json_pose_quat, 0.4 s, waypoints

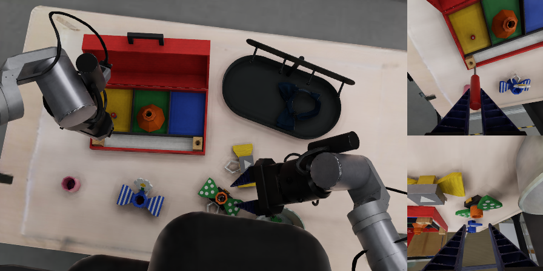R 224 -54 69, -17 60 -78, -96 -28 -1, 41. L 309 277 152, -4 1 -100, -23 -97 0, 18. Camera 137 10 1222, 18 2 -98, 14 -99 0
{"right": {"position": [0.224, -0.054, 0.069], "rotation": [0.199, -0.756, 0.567, 0.261], "gripper": 0.041}, "left": {"position": [0.309, 0.277, 0.152], "rotation": [0.004, -0.993, 0.118, 0.022], "gripper": 0.018}}

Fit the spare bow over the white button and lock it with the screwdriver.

{"right": {"position": [0.224, -0.053, 0.071], "rotation": [0.199, -0.755, 0.569, 0.259], "gripper": 0.042}, "left": {"position": [0.314, 0.285, 0.153], "rotation": [0.003, -0.993, 0.118, 0.021], "gripper": 0.000}}
